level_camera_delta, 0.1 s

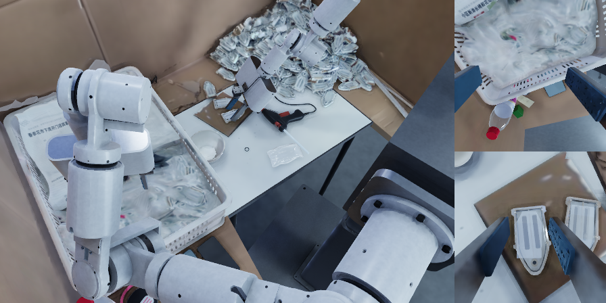R 20 954 748, -52 84 -17, -32 -1 95, 42. L -220 668 330, -7 100 6, 98 6 17, 93. Camera 985, 0 85 53, 100 0 0

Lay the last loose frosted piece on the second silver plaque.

R499488500500500500503 L498500498500500500501
